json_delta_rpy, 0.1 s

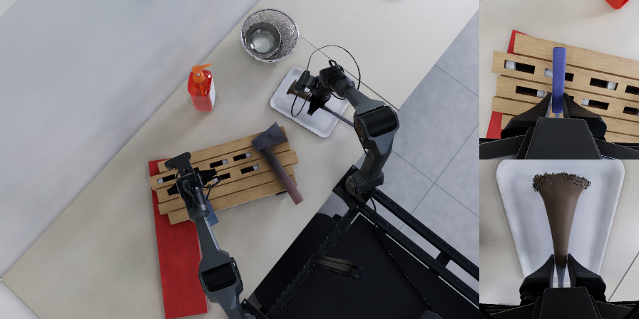R 290 -454 46, -2 1 -100, 13 -99 -2, 25. L 429 59 113, 19 -9 -98, -40 -91 1, 20. Camera 201 88 1340, 13 -15 -98, -76 -65 0

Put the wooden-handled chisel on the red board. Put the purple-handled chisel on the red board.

{"right": {"position": {"x": 0.4, "y": 0.0, "z": 6.5}, "rotation": {"roll": -0.1, "pitch": -0.3, "yaw": 0.1}, "grip": 0.00}, "left": {"position": {"x": -1.4, "y": 0.4, "z": 6.1}, "rotation": {"roll": -0.2, "pitch": -0.4, "yaw": 0.0}, "grip": 0.00}}
